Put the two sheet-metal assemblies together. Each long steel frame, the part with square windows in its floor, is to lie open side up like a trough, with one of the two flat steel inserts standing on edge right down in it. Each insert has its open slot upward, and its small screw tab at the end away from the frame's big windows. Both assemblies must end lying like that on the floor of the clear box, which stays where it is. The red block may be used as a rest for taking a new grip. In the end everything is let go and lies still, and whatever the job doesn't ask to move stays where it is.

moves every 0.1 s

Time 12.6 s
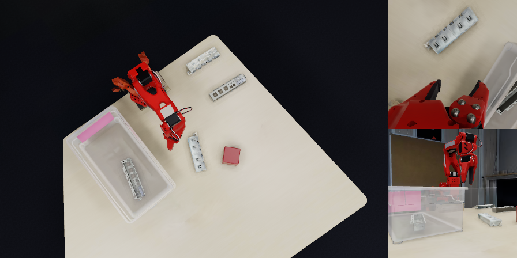C580 R490830303504600495540503592045

R525507518502481502500
R524508521502480502500
R523508522501481502500
R520507524501481502500
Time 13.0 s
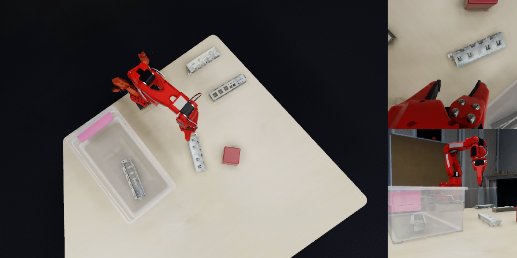C580 R501831312504600497514502599045

R518507525501481502500
R517507527501481502500
R515507528501480502500
R514510529501480503500
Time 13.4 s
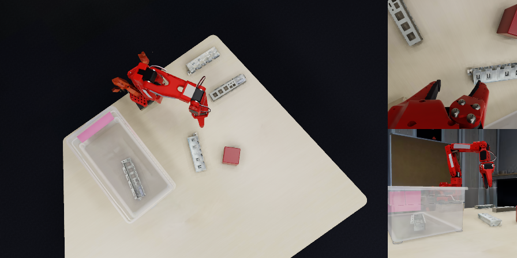C580 R508833322504600498486502599045

R513513529501481503500
R512518529501482503500
R511520527500484502500
R508517521500488503500
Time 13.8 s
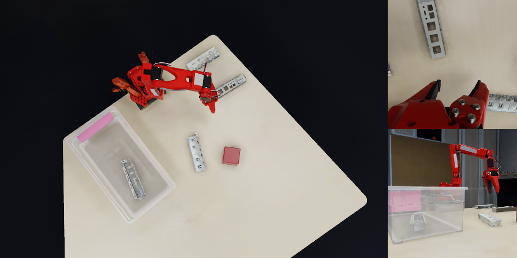C580 R514839333504600499463502593045

R506516516500491503500
R506515513500493501500
R505513511500494501500
R503511509500495501500
